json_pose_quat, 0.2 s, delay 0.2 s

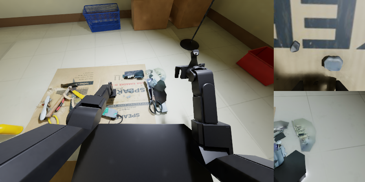R 599 -265 355, 82 -8 -56, 0 -99 14, 99. L 573 250 16, 5 0 -100, 12 -99 0, 33. Base. Camera 217 25 743, 50 0 -86, 0 -100 0
{"right": {"position": [0.599, -0.265, 0.355], "rotation": [0.063, 0.883, 0.032, 0.465], "gripper": 0.099}, "left": {"position": [0.573, 0.250, 0.016], "rotation": [0.000, -0.998, -0.061, -0.024], "gripper": 0.033}, "base": [0.000, 0.000, 0.000]}

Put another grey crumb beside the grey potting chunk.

{"right": {"rotation": [0.063, 0.882, 0.032, 0.465]}, "left": {"position": [0.571, 0.252, 0.012], "rotation": [0.003, -0.998, -0.063, -0.021], "gripper": 0.021}}
